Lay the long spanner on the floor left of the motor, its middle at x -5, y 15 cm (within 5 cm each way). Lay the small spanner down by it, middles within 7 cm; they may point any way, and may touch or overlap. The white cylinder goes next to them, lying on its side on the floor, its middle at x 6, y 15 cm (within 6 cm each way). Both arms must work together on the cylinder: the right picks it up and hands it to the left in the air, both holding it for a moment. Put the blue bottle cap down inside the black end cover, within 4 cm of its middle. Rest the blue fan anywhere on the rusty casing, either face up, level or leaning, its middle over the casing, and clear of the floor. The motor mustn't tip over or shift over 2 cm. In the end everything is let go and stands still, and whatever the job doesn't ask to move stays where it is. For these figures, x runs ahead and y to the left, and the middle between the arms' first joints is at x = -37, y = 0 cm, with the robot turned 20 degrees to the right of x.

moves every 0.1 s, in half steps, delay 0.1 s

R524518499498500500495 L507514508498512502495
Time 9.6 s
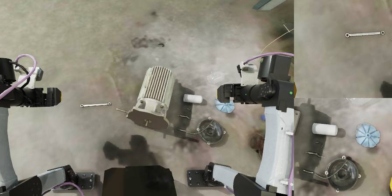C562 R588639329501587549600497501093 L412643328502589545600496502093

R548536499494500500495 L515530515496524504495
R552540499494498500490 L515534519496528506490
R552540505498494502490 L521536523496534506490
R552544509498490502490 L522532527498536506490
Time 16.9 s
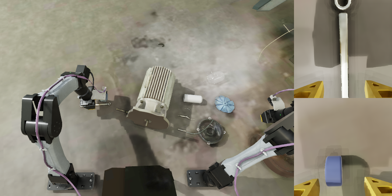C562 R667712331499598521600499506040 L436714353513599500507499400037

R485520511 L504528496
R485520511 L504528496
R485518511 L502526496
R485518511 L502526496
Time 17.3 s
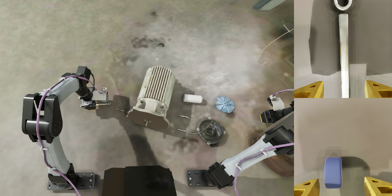C562 R666713332500598521600499506040 L436716353514599500506499400037

R487514509 L502526494
R494510508 L502528494
R498504504 L502524494
L502522494
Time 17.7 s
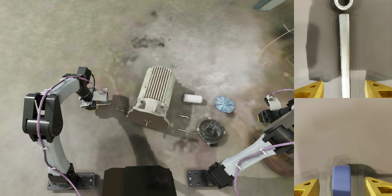C562 R665715333499598521600500508040 L436717353514599500506499400037

L502518494
L502516494
L502516494
L502516494
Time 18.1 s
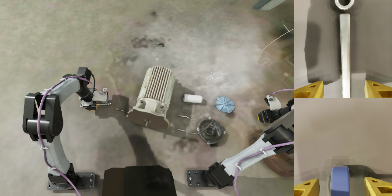C562 R665715333499598521600499507040 L436718354514599500506500400037

L502514494
L502508498
L502508498
L502508498
L502508498
L502508498
L502508498
L502508498
L502508498
L502508498
L502508498
R500498500500500500495 L502506498500498500495
R500500500500500500495 L502504498500498500495
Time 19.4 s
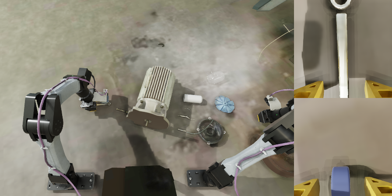C562 R665715333499598521600500507039 L436718353513599500506499400036

R500498500500500500490 L502504500500498498490
R500498500500500500490 L502504500500498498490
R502498500500500500490 L502504500500498500490
R502498500500500500490 L502504500500500500490
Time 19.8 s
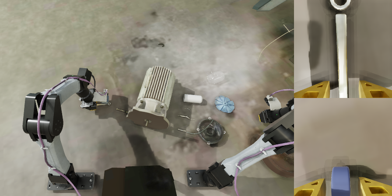C562 R665715333499598521600500507026 L436719353514599500507499400023

R488468497500500500490 L502476492500496500490
R476436493500498500490 L501448484500494500491
R449428485500494500492 L502442468500484500493
R425422477500490498493 L501438452502474500494
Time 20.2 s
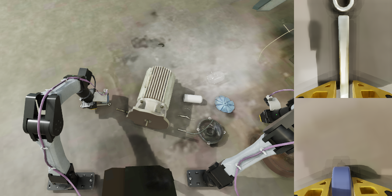C562 R663715332498598520600501507014 L437718352514599500508498400012

R414422473502488496495 L502434442504468500495
R439436480502490496495 L500440462506474498495
R441452480502490496505 L500448468506472498505
R435462476502488496500 L500458464506470500500
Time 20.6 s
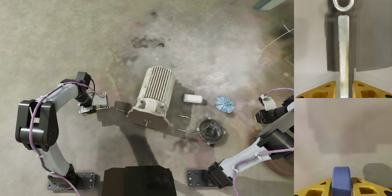C562 R652707329496598520599501512014 L437714344513599500520497402012

R416466471502486496500 L501462452506466500500
R443458486506488492500 L504460472510474501500
R450456491509488489500 L503460480514472499500
R447460487509486491500 L501466478514468499500
